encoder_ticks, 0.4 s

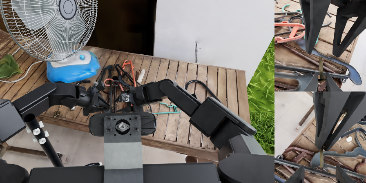R joints -47 19 53 -75 -2 55 3, 473 37 103, 12 82 -55, 87 19 47, 38. L joints 53 -38 -69 76 53 -43 -26, 470 84 102, 13 -76 -64, -99 -16 -1, 9. Camera -85 -15 802, 67 -3 -74, -5 -100 0
1516,2259,2655,1198,2030,2671,2078,38,2647,1618,1264,2918,2651,1554,1754,9

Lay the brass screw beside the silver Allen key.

1511,2246,2666,1217,2049,2666,2042,40,2647,1618,1264,2918,2651,1554,1754,0
